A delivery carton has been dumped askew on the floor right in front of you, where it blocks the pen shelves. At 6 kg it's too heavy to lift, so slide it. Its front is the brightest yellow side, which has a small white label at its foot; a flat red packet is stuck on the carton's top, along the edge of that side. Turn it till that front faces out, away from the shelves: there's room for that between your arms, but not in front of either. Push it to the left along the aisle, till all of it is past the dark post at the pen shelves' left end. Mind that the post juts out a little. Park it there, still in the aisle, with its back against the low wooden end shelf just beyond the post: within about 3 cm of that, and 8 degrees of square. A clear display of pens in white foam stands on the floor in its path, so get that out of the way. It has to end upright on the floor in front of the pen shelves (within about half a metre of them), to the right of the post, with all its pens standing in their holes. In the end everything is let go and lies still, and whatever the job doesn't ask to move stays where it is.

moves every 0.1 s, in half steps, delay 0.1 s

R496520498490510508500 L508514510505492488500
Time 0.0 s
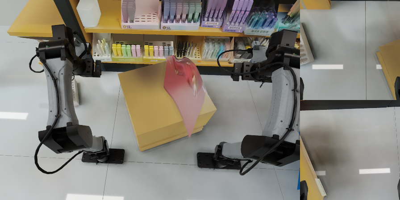C560 R597642357505587549600498493098 L435640363502590543600500495098

R490540497483520517500 L515526519513482475500
R486558493473528523500 L523536525516476463500
R479568487467532528500 L525526529524472457500
R477566481463536526494 L528518531528472453500
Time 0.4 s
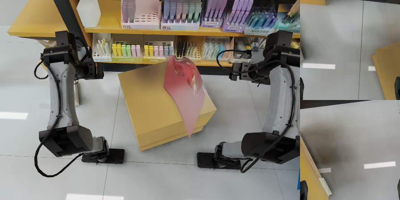C560 R596648357502591541598505483098 L437648365509589545599488505098

R475564475463538526494 L530516531528472451500
R471564471461540524492 L531514528527474449500
R470564467461540524495 L531514526527474449500
R468562468461542522491 L529512525525476447496
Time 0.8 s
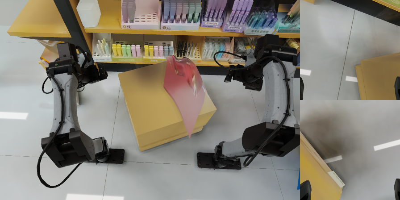C560 R592657355497597526593512465088 L440655367520581555592465518098

R468560466459542520493 L529510523525478447500
R464558468459542520490 L527506523525478447495
R462558468459540520493 L527506521525480447500
R460558468459540522492 L523504521527480447500
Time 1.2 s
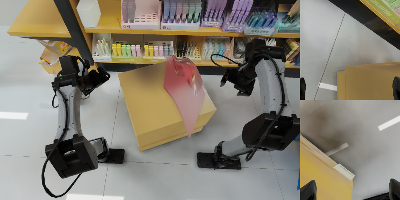C560 R588665353493599511583512446076 L443662367531571564577442527093

R458556468459540524495 L519502523527480447500
R458554470457542524495 L519500523527480447500
R456554470457542524500 L517496525527480449500
R454552470457540524500 L519494523527482449500
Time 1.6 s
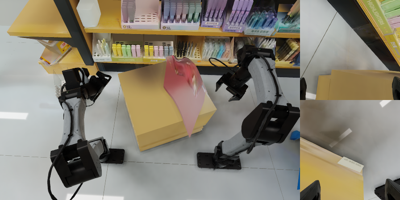C560 R583674351484599496570508429069 L445669368538557573556423531093

R454550468457540522500 L517494523527482447500
R457546472457540522500 L521492517527484447500
R457544472457540520500 L525490511527486447500
R457540472457540520500 L530484503527490447500
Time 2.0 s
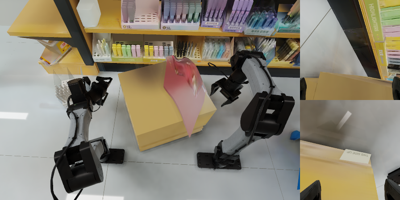C560 R578681349474595483555500416069 L448676368542542580531410531093

R459534472459538518500 L530478497526494451500
R465524474467530514500 L530468497524498461500
R467516474471524511500 L528462497522502469500
R471510473474518509500 L526464497521502477500
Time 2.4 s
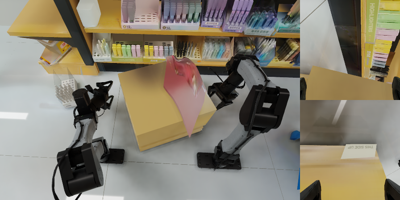C560 R574686348465590475542491410069 L451678367545528585509404527093

R473508473474516509500 L526472493517504481500
R475508473476512507500 L524478493513504483500
R475508473476512507500 L520480493511502485500
R475506473476510507500 L518482493511502485500
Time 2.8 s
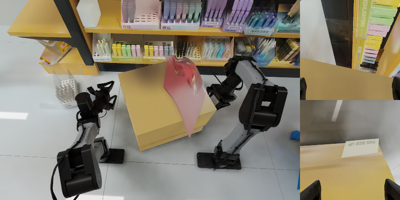C560 R572688347462588473536487408069 L455678365548521585500403524093

R477506473476512507500 L518486491509502488500
R481504473478510507500 L512486493509500490500
R485502473482506507500 L508484498510500496500
R487500475484504507500 L504484500510500498500
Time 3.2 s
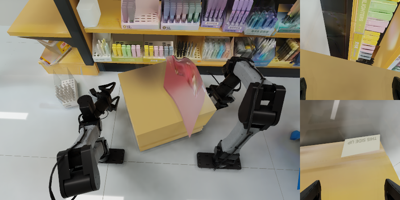C560 R570689346460587471533484407069 L457678364550517585494403523093

R487498477486502507500 L502484502508500500500
R489496477486502505500 L500488500506500500500
R489496477486502505500 L502492500
R491496478486502505500 L502494500
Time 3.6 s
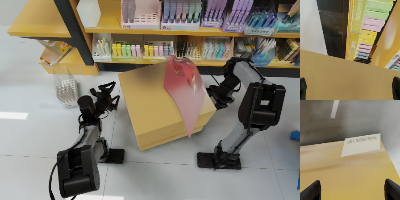C560 R569689346459586471532484407069 L457677364550515585494402521093

R491496480488500503500 L502496500
R495496486490500502500
R498498490
R500498496
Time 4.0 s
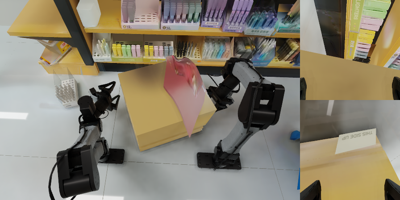C560 R568689344457584466532479408069 L457676364550514586494402519093

hold
hold
hold
hold
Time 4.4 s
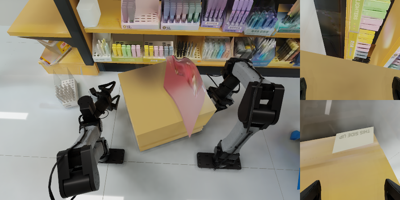C560 R568689343457583465532478408069 L457676364550514586494402519093

R490496498 L510500500502506500500
R478494495 L522498503504512500500
R472492491 L528500503504512500500
R469490490500502502500 L528496503504510500500
R467480490500504508500 L528490493504512500500
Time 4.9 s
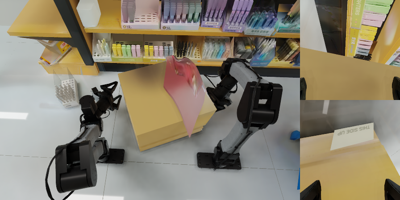C560 R565689342457582463533476409069 L461677365554513583495402519093

R461472490499506516500 L527486489506516498500
R449464481491508524500 L533488480504522498500
R428454470486508537500 L543488472504532496500
R418450464482512539500 L551478473510536498500
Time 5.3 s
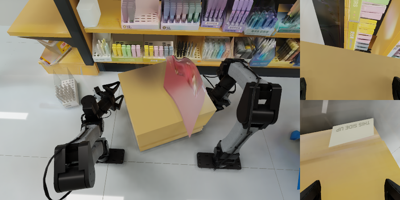C560 R564688342457582463532475409069 L462676364556512582495402518093

R408446457476516543500 L559466477516540499500
R408446455476518543500 L561466483516540499500
R406446453472518541500 L561464485516540499500
R405446451470520542500 L566464489516540499500
R403446449468520542500 L568464491514542499500
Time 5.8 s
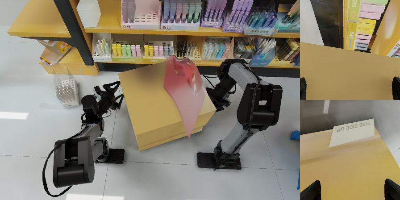C560 R564688341457583464531476408069 L462676365556511582496401516092

R401446447466522540500 L570464491514544499500
R401446445464522540500 L574464490514546499500
R399444443462524542500 L578464488514550499500
R399442441460524542500 L579462482514552499500
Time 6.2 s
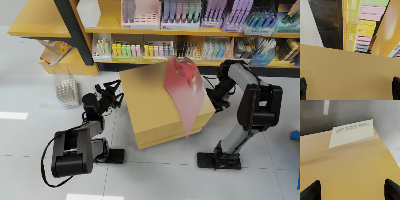C560 R563689340457583464528474408069 L463677368557510582497401515092

R399438441458524542500 L579462478514554499500
R399434441458526544500 L581464476516556497500
R397432439456528544500 L583464478516558499500
R393432437454528544500 L583464476516560497500
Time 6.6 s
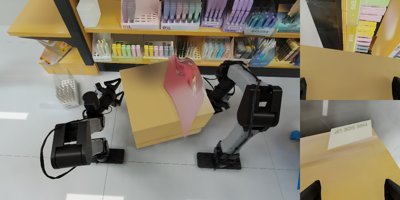C560 R563689339457582463524471408069 L463677370558510581498401514092

R391430437452530544500 L583466476514560497500
R391428437452530546500 L581466472514562497500
R389428439450532547500 L583466472514562497500
R389424439450532549500 L583468472514562497500
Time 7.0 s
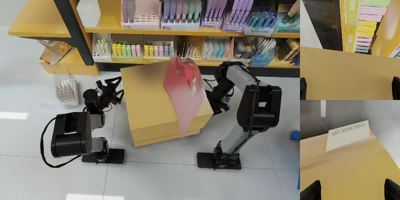C560 R562689338457581461520466408069 L463677373560509579498401513092

R387424442448534549500 L583470472514564497500
R385424444448536551500 L583470470512564497500
R385426444452534550500 L584470466512562497500
R385422448452534550500 L584472464512562497500
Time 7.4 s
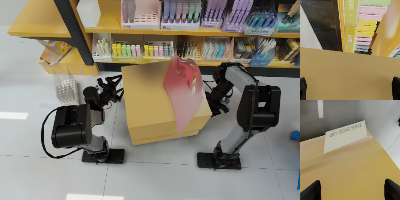C560 R560690336457580458516461409069 L464677376563508577499401511092

R385420450450536551500 L584474466512562497500
R385420452451538553500 L587474468512564497500
R379422450453536552500 L588474466510562498500
R384424454455534552500 L592476463510560498500
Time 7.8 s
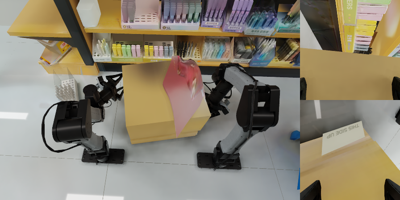C560 R560690335456579456513457411069 L464677378565508575500401510092

R376420454459534556500 L594476461508558498500
R384420458461532554500 L596476463508558498500
R388416464461534554500 L592478459508560498500
R386416466461536556500 L590480459508562498500
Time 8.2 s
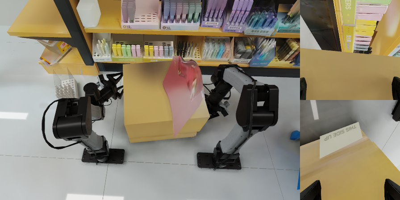C560 R559690333456577454509453412069 L465676380566507575500400510092

R384416468459538556500 L588482462508564498500
R384418468457540556500 L588484462508566496500
R382418470457540556500 L588486460508566496500
R382420472455542556500 L588486458506566496500
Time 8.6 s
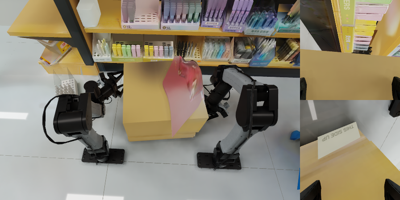C560 R558690332454575453506450414069 L465676382569506572501400508092

R381420474455542556500 L586488456506566496500
R381422476455544556500 L584488456504568496500
R381422480455544558500 L584490454504568496500
R381424482455546558500 L584492454502566496500
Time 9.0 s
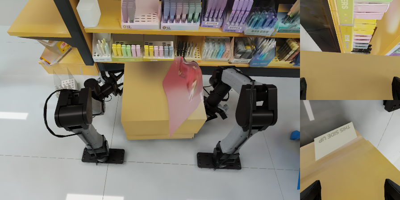C560 R556690330453573450502445417069 L466676385573505569501400506092

R381424486457546558500 L582494452500566496500
R381424488459548558500 L582494452500566496500
R381424492459548558500 L580496450500566496500
R382424496461548558500 L580498450498564496500
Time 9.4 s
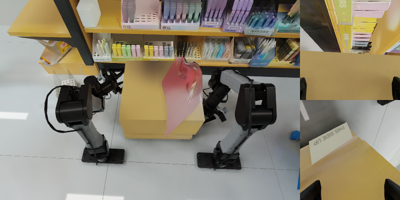C560 R554690328449568447499438421069 L467676387576504565501400505092

R382426500461548556500 L578500448498562496500
R382426502463548556500 L578502448498562496500
R384428504465550556500 L576502448496562496500
R384428508465552558500 L575504446496562496500
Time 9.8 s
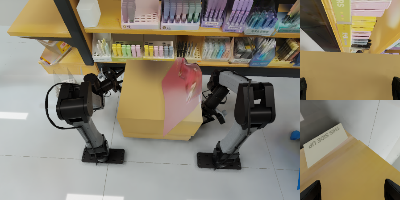C560 R552690326447564444496432426069 L467676389579503561501400504092

R384428512467552558500 L575506446494562496500
R387430516469552556500 L573506446494562496500
R387430520471552556500 L573508446494562496500
R389432524471552556500 L573508444494560496500
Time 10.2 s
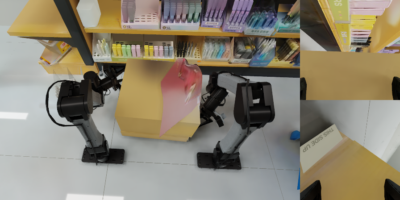C560 R550690323443558442494427432069 L468675390582503557501400503092

R391432525473552555500 L571510444494558496500
R391434529475554555500 L571510444494558496500
R391434531477554555500 L571512444494558496500
R392436535477554555500 L571512444494558496500
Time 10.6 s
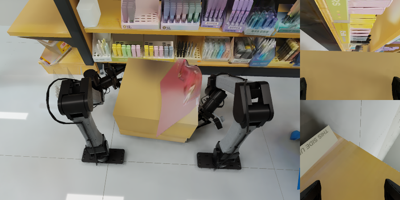C560 R548690321440553440492422438069 L468675392584502554501400502092

R394438537479554553500 L571512444492558496500
R394438541481556555500 L569512442492556496500
R396440543483556553500 L569512442492556496500
R396440545483556553500 L569514442492556496500
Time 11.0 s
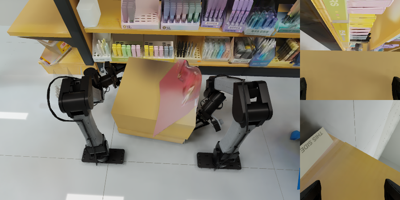C560 R546690319437548439491418444069 L469675393586502551501400501092

R398442547485556553500 L569514442492556496500
R398442551485556553500 L569514442492556496500
R401442553485556553500 L569514442492554496500
R395440555487558555500 L569514442492554496500
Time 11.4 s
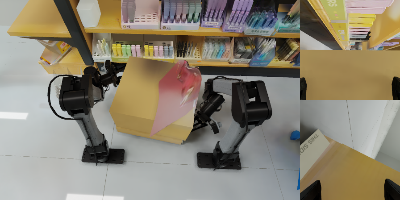C560 R544690318434544439490415449069 L469675394588501548501400500092

R397442553485558555500 L569514444492552496500
R399442555487558555500 L569514444490552497500
R403444559489558553500 L569514444490552498500
R405444561491558553500 L569514446490550498500
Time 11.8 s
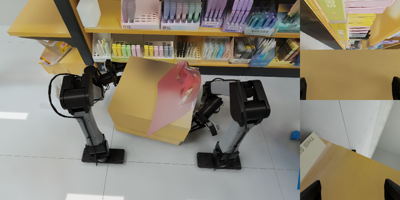C560 R541690316431538439490411456069 L469675395589501546501400499092

R407444565491558553500 L569516446490550498500
R409444565491558553500 L567516447490548498500
R409444567493560552500 L568516449490548498500
R409444567493560552500 L568516449492546498500
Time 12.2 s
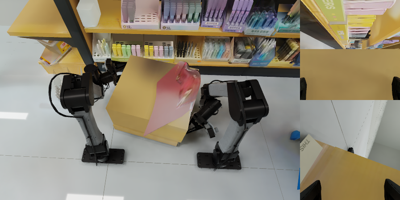C560 R538690314428533439490408462069 L469675396589501545501400500092

R411444568495558552500 L568518451492544496500
R413444570495558552500 L568518453492544496500
R415444570494558550500 L568518453492542498500
R425448564496552544500 L562516457490538498500
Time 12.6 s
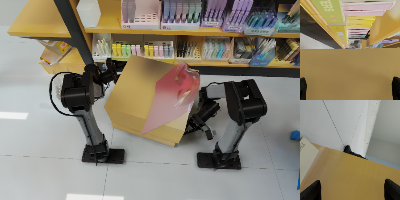C560 R535689312425528440490406468069 L470675397590500545501400498092

R437452559498546538500 L556518459490534498500
R445454557500540534500 L554518459490534498500
R447454557500540534500 L552518459490534498500
R449456553500538532500 L550516461490532498500
